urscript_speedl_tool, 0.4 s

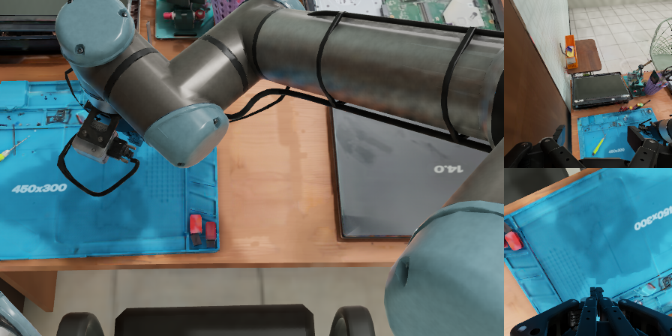R -139 784 419, -1 99 14, -92 -6 39, 3. L -404 376 376, 3 83 56, 100 3 -9, 88. Camera 835, 3 90 43, 100 -4 0

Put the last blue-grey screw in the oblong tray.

speedl(in_tool([-0.057, 0.216, 0.031, 0.00, -0.02, -0.02]), a=5) # right
rq_move(255) # right
speedl(in_tool([0.000, 0.000, 0.000, 0.00, 0.00, 0.00]), a=5) # left
rq_move(0) # left
